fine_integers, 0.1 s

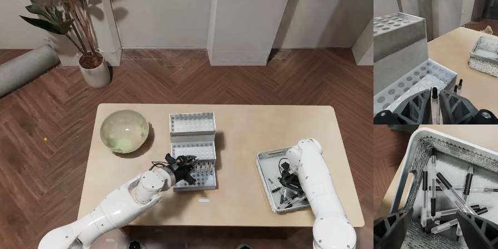R 477 -407 94, -18 -12 -98, 80 56 -22, 57. L 543 1 194, 64 -59 -49, -69 -73 -2, 9. Camera 68 8 1300, 50 2 -87, 6 -100 0
47664,-40750,9433,-13985,-26775,2929,5662,54316,61,19425,22594,-9137,13426,926

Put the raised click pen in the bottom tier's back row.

47646,-41788,7022,-14002,-26764,3059,1707,54380,10,18545,22595,-9135,13383,0
